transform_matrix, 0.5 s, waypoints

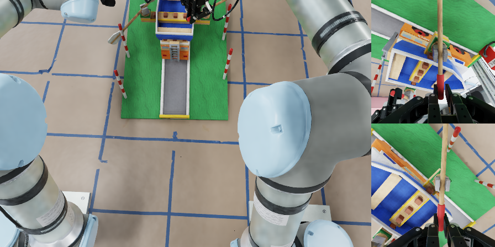R 620 -39 246, 0 11 -99, -70 -71 -8, 12. L 682 67 279, 39 -50 -77, 87 48 13, 18. Camera -4 -44 900, 39 1 -92, 5 -100 1
right matrix: 0.710 -0.704 0.002 0.620 -0.700 -0.706 0.111 -0.039 -0.077 -0.080 -0.994 0.246; gripper: 0.012
left matrix: -0.302 0.869 0.392 0.682 0.723 0.477 -0.500 0.067 -0.621 0.133 -0.772 0.279; gripper: 0.018

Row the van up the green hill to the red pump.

right matrix: 0.679 -0.719 -0.148 0.624 -0.667 -0.688 0.284 -0.041 -0.306 -0.095 -0.947 0.259; gripper: 0.000
left matrix: -0.301 0.869 0.392 0.682 0.724 0.476 -0.500 0.067 -0.621 0.133 -0.772 0.279
